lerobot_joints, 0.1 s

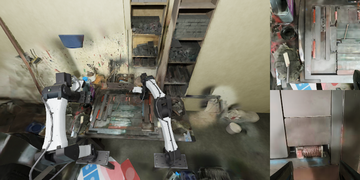R joints 18 144 134 -73 -9 -70, 479 -72 63, 7 19 -98, 100 -2 7, 56. L joints 14 76 98 -83 7 12, 275 305 316, 49 0 -87, 0 -100 0, 98. Camera -109 -42 885, 63 4 -78, 4 -100 -1
{"right_j1.pos": 18.4, "right_j2.pos": 143.6, "right_j3.pos": 133.8, "right_j4.pos": -72.9, "right_j5.pos": -8.8, "right_j6.pos": -70.0, "right_grip.pos": 57, "left_j1.pos": 13.6, "left_j2.pos": 76.1, "left_j3.pos": 97.8, "left_j4.pos": -83.1, "left_j5.pos": 6.5, "left_j6.pos": 11.7, "left_grip.pos": 100}

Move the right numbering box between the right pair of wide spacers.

{"right_j1.pos": 19.0, "right_j2.pos": 145.7, "right_j3.pos": 134.3, "right_j4.pos": -73.3, "right_j5.pos": -8.4, "right_j6.pos": -70.3, "right_grip.pos": 57, "left_j1.pos": 13.6, "left_j2.pos": 76.1, "left_j3.pos": 97.8, "left_j4.pos": -83.1, "left_j5.pos": 6.5, "left_j6.pos": 11.7, "left_grip.pos": 100}
